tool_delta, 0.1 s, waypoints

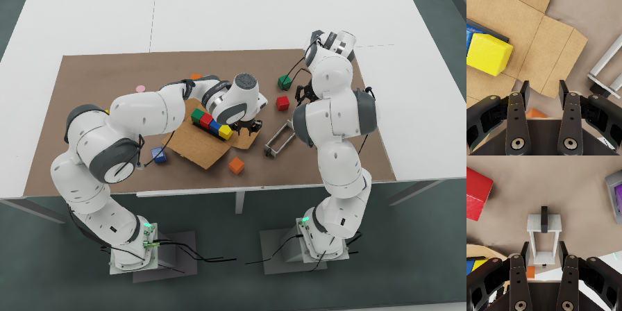R 311 1010 704, -38 82 -43, 76 0 -65, 42. L 55 1007 587, 3 100 3, 99 -3 -11, 42. Camera 1111, 1 90 43, 100 -1 0

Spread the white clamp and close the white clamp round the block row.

R500500500499500501501 L442600501487543568499
